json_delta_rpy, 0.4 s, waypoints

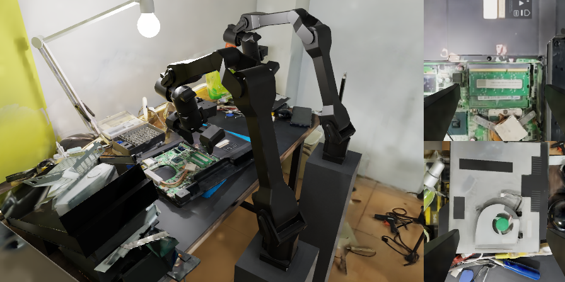R 364 -399 127, -5 -36 -93, -100 7 3, 79. L 326 46 79, -9 -30 -95, -97 23 2, 75. Camera -144 737 594, 45 -73 -51, -85 -53 0

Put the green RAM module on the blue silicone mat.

{"right": {"position": {"x": 0.7, "y": -0.6, "z": 8.4}, "rotation": {"roll": 0.0, "pitch": 0.1, "yaw": 0.0}, "grip": 0.93}, "left": {"position": {"x": -0.2, "y": 0.1, "z": -0.2}}}
